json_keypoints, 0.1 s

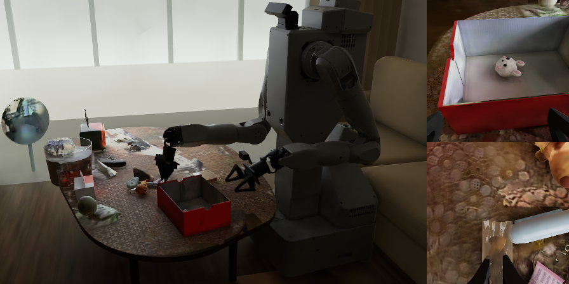R 629 -123 23, 32 45 -83, 80 -60 -1, 10. L 438 248 138, 92 2 -40, 2 -100 1, 90. Camera 1034 1712 892, -31 -89 -34, -94 33 0
{"right": {"points": [590.4, -176.5, 122.5, 617.1, -113.5, 22.8, 641.5, -131.5, 22.5]}, "left": {"points": [327.5, 245.5, 185.7, 438.8, 192.8, 138.5, 436.6, 302.2, 138.0]}}

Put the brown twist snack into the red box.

{"right": {"points": [590.5, -176.9, 152.3, 619.9, -116.1, 52.4, 639.2, -130.2, 52.4]}, "left": {"points": [327.5, 245.5, 185.7, 438.8, 192.9, 138.5, 436.6, 302.2, 138.0]}}
